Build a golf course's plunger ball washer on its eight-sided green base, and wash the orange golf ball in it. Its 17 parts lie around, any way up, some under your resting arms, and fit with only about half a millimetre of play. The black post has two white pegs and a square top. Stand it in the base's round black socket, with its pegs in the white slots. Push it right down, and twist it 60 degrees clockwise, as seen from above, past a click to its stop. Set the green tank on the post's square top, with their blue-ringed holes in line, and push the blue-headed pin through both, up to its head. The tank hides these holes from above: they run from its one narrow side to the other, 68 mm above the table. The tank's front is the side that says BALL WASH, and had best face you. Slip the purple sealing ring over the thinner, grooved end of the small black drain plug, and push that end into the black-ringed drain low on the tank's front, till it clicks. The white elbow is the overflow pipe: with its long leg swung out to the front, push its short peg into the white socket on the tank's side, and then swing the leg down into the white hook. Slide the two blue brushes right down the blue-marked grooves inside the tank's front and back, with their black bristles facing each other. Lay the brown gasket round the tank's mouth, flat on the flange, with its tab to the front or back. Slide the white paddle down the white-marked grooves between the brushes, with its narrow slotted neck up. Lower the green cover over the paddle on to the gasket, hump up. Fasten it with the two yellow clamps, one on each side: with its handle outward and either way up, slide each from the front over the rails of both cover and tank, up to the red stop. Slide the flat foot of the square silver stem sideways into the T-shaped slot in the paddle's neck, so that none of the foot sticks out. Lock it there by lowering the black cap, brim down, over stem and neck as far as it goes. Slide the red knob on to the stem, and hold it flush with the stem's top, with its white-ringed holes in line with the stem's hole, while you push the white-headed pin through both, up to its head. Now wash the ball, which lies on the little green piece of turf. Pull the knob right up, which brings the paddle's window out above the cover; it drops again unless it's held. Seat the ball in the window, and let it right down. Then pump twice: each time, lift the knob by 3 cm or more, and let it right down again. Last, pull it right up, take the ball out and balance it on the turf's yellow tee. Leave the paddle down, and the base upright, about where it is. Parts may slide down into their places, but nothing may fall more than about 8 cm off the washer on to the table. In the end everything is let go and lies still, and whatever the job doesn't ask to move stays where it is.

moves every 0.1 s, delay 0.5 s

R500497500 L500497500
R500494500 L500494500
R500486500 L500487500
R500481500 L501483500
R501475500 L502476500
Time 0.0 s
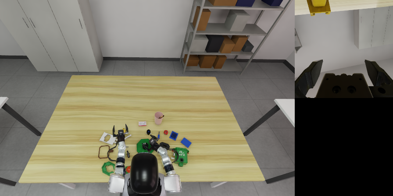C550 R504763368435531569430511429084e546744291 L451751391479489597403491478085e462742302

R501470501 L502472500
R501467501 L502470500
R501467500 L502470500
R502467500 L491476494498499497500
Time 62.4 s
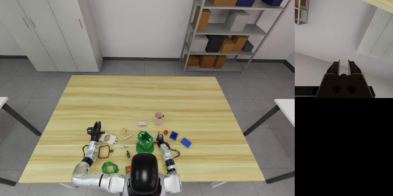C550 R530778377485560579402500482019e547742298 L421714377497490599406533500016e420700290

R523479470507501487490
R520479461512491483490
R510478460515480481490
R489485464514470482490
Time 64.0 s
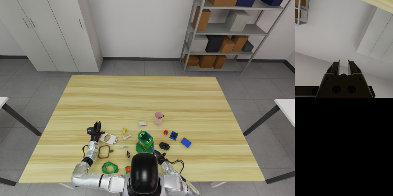C550 R518764345456545577439549437018e567733275 L421714377497490599406533500016e420700290

R500497499
R500497500
R500498500
hold
hold
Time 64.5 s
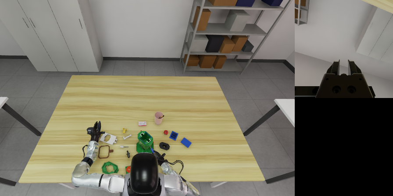C550 R517764344455545577440549437018e568733275 L421714377497490599406533500016e420700290

hold
hold
hold
hold
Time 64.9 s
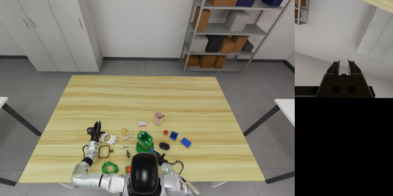C550 R517764343455544577440549437018e568733275 L421714377497490599406533500016e420700290

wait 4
R500502500499499499490
R499504499497497498490
R499506499495494496490
R499507498493491494490
R500505498493490493490
R502502499493490492490
R503501500494493494490
R504501500495495496490
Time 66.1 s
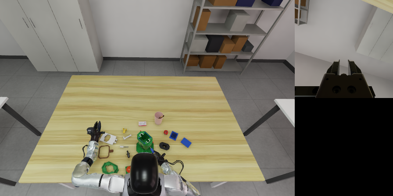C550 R517763344454545576442550436018e568733275 L421714377497490599406533500016e420700290

R503503499496498498490
R503503500497499499490
R501503500
R502503500
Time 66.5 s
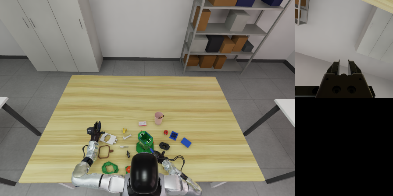C550 R517763344449552568455551427018e570730280 L421714377497490599406533500016e420700290

R502503500
R502503500
R502502500
hold
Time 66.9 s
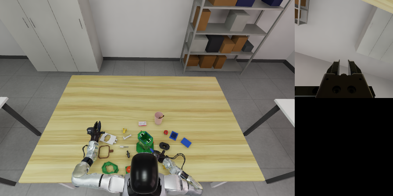C550 R517763344447555565459550424018e572729281 L421714377497490599406533500016e420700290

hold
hold
hold
hold
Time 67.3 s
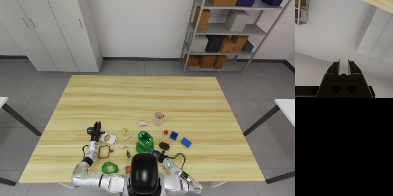C550 R517763344448556564459549423018e572729282 L421714377497490599406533500016e420700290

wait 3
R498500502
R496500503
R496500503
R497501500
R497501500
R495501501
R494501502
R494502503
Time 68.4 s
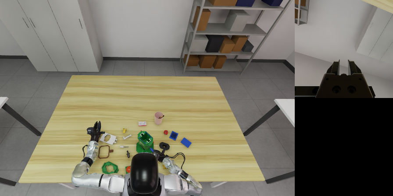C550 R517763345448556565458549424018e571730282 L421714377497490599406533500016e420700290

R493501504
R500500500500500500490
R500500500500500500490
hold
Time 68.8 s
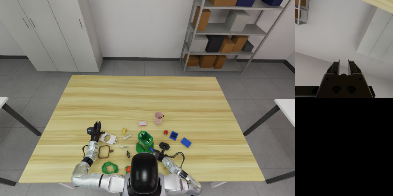C550 R517763345448556564458549423018e571730283 L421714377497490599406533500016e420700290

R499499502
hold
hold
R501499498
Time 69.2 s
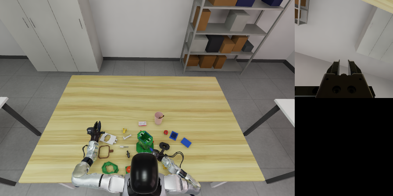C550 R517765346449558563458548423018e570731284 L421714377497490599406533500016e420700290

R503499496
R502499497
R499495497502499502490
R498494496503498503490
R498494496503499503490
R498495499502499502490
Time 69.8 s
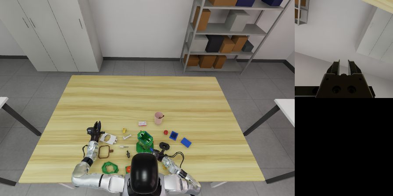C550 R517765345450559563458548423018e570731284 L421714377497490599406533500016e420700290

R498497500
R498498500
hold
hold
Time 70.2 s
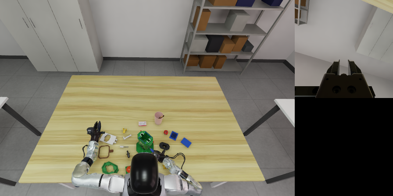C550 R518765344448557564459548423018e571730282 L421714377497490599406533500016e420700290

hold
hold
hold
hold
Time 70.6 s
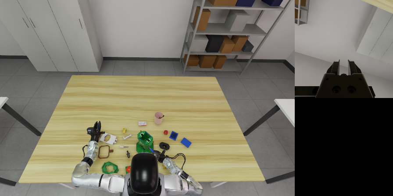C550 R517764344447556564458549423018e571729282 L421714377497490599406533500016e420700290

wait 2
R499499502
R497499505500499499490
R498500503
R499502500
R500504500
R498503501
R496503503
R496503503
R495502504
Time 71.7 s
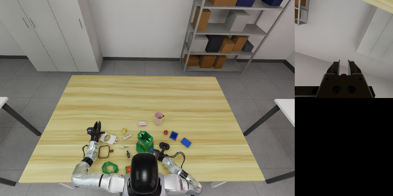C550 R516762345447555564459550423018e571730283 L421714377497490599406533500016e420700290

R495502505
R497502504
R497503504
R496503505
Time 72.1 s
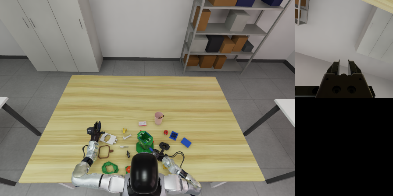C550 R516763346447556563459549423018e571730284 L421714377497490599406533500016e420700290

R497503504
R497502504
R497502505
R496502505
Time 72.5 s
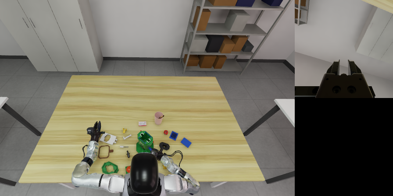C550 R514763347447556563459548423017e569732286 L421714377497490599406533500016e420700290

R498503503
R500502502
R501502501
R501502500
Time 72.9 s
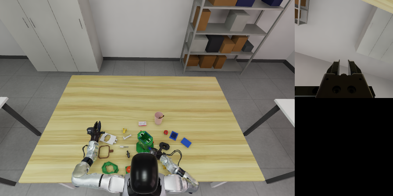C550 R512763349446556563459549423017e568732287 L421714377497490599406533500016e420700290

R501502500
R501502501
R501502501
R501502500
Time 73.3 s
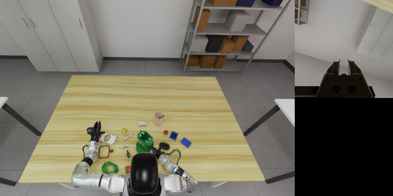C550 R511763350446556563459549423017e567733289 L421714377497490599406533500016e420700290

R501502500
hold
hold
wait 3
R501501499499500500514
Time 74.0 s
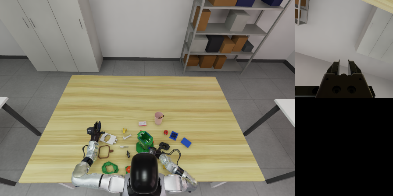C550 R511763350446556564459549423017e567733289 L421714377497490599406533500016e420700290

R500501499499500500505
hold
R497497500
R497497500
R498497500
R499498500
R501498498
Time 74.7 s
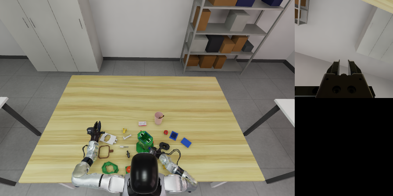C550 R512764350448557563459549423024e567733289 L421714377497490599406533500016e420700290

R505499496
R506499496
R506498497
R506498496
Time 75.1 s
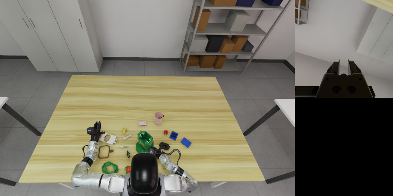C550 R512764350447557563460549423022e567733289 L421714377497490599406533500016e420700290

R507499496
R504498498501500500478
R501498500501500500478
R500499500501501500491
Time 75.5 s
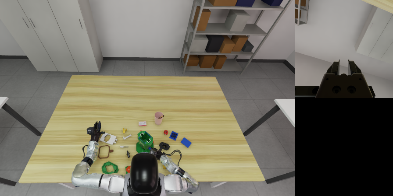C550 R513764348447557563460548422022e568732287 L421714377497490599406533500016e420700290

hold
hold
hold
hold
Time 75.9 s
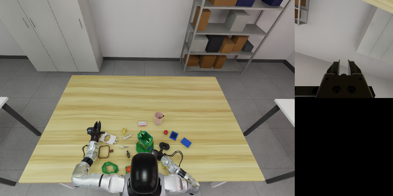C550 R514764347446557563460548422005e569731285 L421714377497490599406533500016e420700290

R499501502
R496501504
R496500505
R497502505
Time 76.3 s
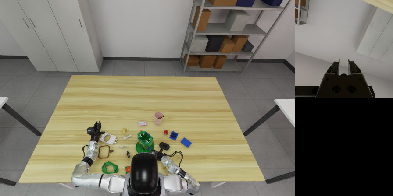C550 R514763347447556563459549423000e569732286 L421714377497490599406533500016e420700290

R497502505
R497502504
R498502504
R499502503
R498501504
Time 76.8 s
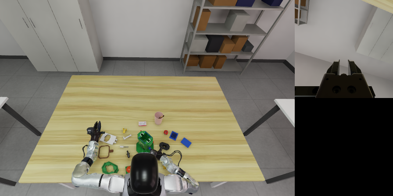C550 R513763348446556564459549423000e568732287 L421714377497490599406533500016e420700290

R497500504
R497499503
R497498503
R497497503
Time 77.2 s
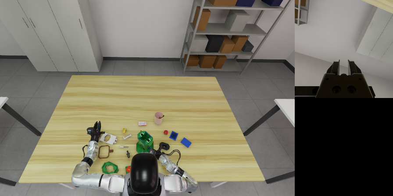C550 R511764349447556563459548423000e567733288 L421714377497490599406533500016e420700290

R497497502
R497497502
R497496502
R497497502
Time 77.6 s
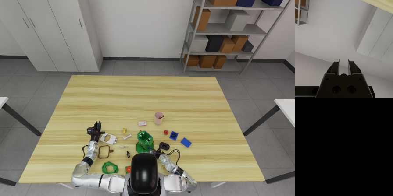C550 R512765349448557563459548422000e567734289 L421714377497490599406533500016e420700290

R497497502
R499496500 L501505500498500500512
R501496498 L502510500497500499512
R506496494 L504518500494499499507
R512497492 L506524499491499498500
R520493497499503502500 L514540497485499497500
R524488503498506504500 L520552495480499496500e500517498
R534479515498512507500 L528560491476499495500e501520498
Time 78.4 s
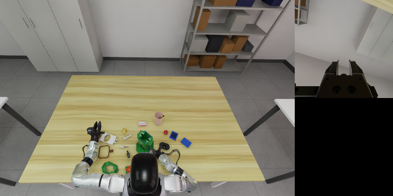C550 R511765349447557563459548422000e567733288 L421714377497490599406533500023e420700290

R541472524498516509500 L533555489476499496500
R546464531501519511500 L539545485477499498500
R548461534503520512500 L543548479476500498500
R550459535506520512500 L548544472476502500500
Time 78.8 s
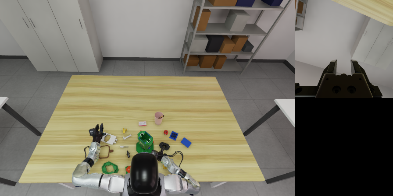C550 R516764347448558563458547423000e570731285 L424724376494504600407536493027e421702290

R550457535507520513500 L551539469476502501500
R550454533509521514500 L551531464478503504500e506522504
R550453531510521516500 L552527459479504506500e509526505
R552453528512521518500 L547520458482504509500
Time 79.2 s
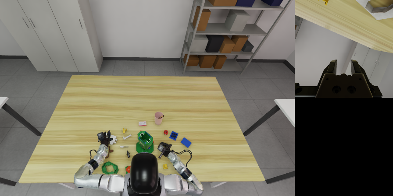C550 R529755354455553572440541431000e573728282 L434744371492533594409537479027e421708290

R554452526513521520500 L542516458485504511500
R555453523513521524500 L539524457486503512500
R556454520514521528500 L537530457487502513500
R554462515514519532500 L529527467490502511500
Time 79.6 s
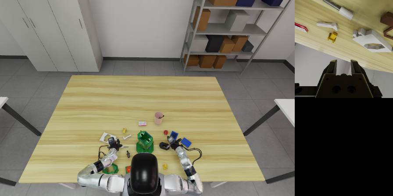C550 R545741365465540585420535451000e573728284 L450757360491558581409528470027e423714293

R552469510514517535500 L519521476493502509500
R543478506513513532500 L511514485496502506500
R534483503513510529500 L511510488497502503500
R522490501510506521500 L508506492498502501500e507509494
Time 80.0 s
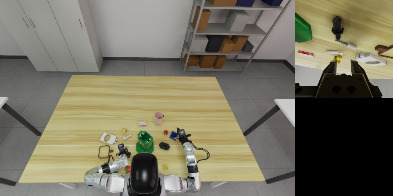C550 R562725374480520596405518476000e571730287 L465765346485572568406511468027e429725295

R514493499507503515500 L507503495e505507493
R508493499504501507500 L505500498
R503494500503500503500 L506498500
R501495501 L506499498
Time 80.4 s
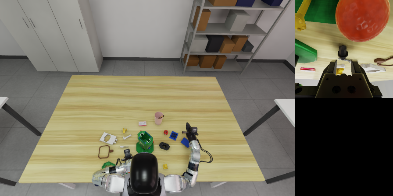C550 R577717378495500600402482495000e567733292 L470772339478575562406500467027e436733296

R500495501 L507499497
R500495501 L505500497
R499495501 L504500498
R500496500 L502500499
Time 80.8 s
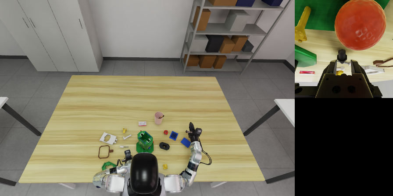C550 R581716378500494600406467498000e564735293 L470773337476576561406497467027e437735294

R500498500
hold
hold
hold
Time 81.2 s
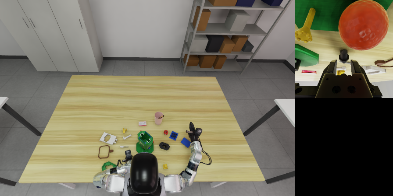C550 R582715378500492600406466498000e564734294 L472773337478576562405498468027e437735294

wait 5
L499505504
L498508507
L497510509
L497509508
L497507508
L497504506
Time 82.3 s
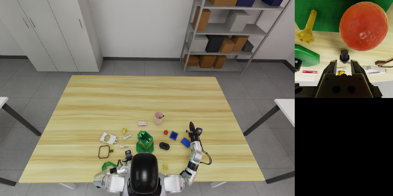C550 R581715378500492600406466497000e565734294 L472773337479576562405499469027e437735294

L498504505
L498504505e503504496
L497504506e503504496
L496504506
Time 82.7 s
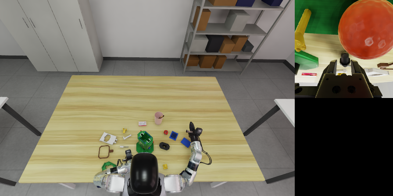C550 R581715378500492600406466497000e565734294 L471776339479576562405498469027e438735295

L496502506502499501473
L498501503501499501473
L498500502501499501486
L498500501500499501486
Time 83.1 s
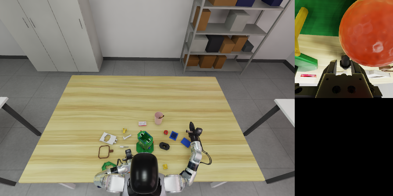C550 R581715378500492600406466497000e565734294 L471778340479576561405499469027e438736295

L498500501501499501486
L498500501
L498500501
hold
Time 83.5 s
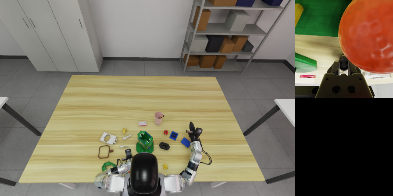C550 R581715378500492600406466497000e565734294 L471779341479576562405499469015e439736294

hold
hold
R497501501499498498540 L499497500
R494502502498497495540 L500494500
R486507504495493489531 L500488500
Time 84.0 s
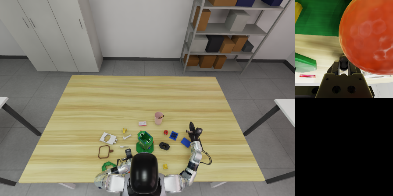C550 R581715378500492600406466497000e565734294 L471779342478575562405498469015e439736294

R479511506493490483512 L501483499
R472516503491486475500 L500477503501501497490
R467519499489483470500 L500474505502502496490
R462522491489480468500 L496471516510505490490
R459522485490477469500 L496469526516508484490
R457526477490475470500 L496460533523512482490
